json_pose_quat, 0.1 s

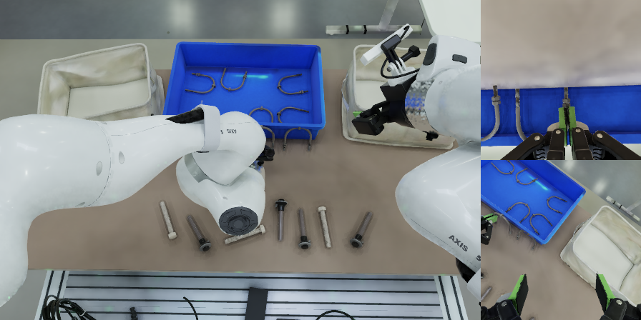R 445 -233 291, 64 16 -75, 53 -80 28, 86. L 512 8 46, 82 -3 -57, 4 100 0, 5. Camera -1 0 853, 49 3 -87, 2 -100 -2
{"right": {"position": [0.445, -0.233, 0.291], "rotation": [0.034, 0.883, 0.311, 0.349], "gripper": 0.086}, "left": {"position": [0.512, 0.008, 0.046], "rotation": [0.464, 0.021, 0.886, -0.008], "gripper": 0.005}}

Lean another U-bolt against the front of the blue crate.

{"right": {"gripper": 0.087}, "left": {"position": [0.514, 0.008, 0.041], "rotation": [0.461, 0.023, 0.887, -0.010], "gripper": 0.000}}
